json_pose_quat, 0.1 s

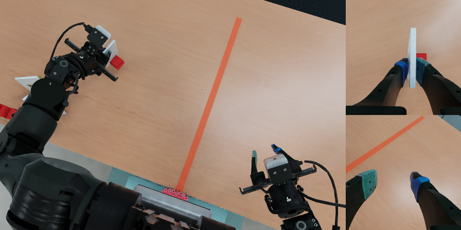R 233 -166 197, 78 45 -44, 58 -79 22, 38. L 373 312 132, 71 -10 -70, -30 -94 -17, 5. Camera 48 -2 915, 26 9 -96, 34 -94 0
{"right": {"position": [0.233, -0.166, 0.197], "rotation": [0.074, -0.788, -0.319, -0.522], "gripper": 0.038}, "left": {"position": [0.373, 0.312, 0.132], "rotation": [0.019, -0.905, 0.173, -0.389], "gripper": 0.005}}

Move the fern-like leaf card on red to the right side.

{"right": {"position": [0.242, -0.149, 0.194], "rotation": [0.082, -0.754, -0.379, -0.530]}, "left": {"position": [0.376, 0.271, 0.140], "rotation": [0.020, -0.879, 0.230, -0.417], "gripper": 0.000}}
